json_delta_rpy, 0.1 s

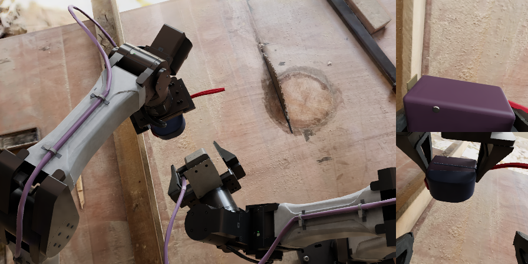R 221 -30 138, 94 18 -29, 25 -94 23, 90. L 332 14 136, 14 -10 -98, 20 -97 13, 70. Camera -33 20 895, 38 -8 -92, -21 -98 0

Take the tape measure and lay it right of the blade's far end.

{"left": {"position": {"x": 0.7, "y": 0.2, "z": 0.0}, "grip": 0.33}}
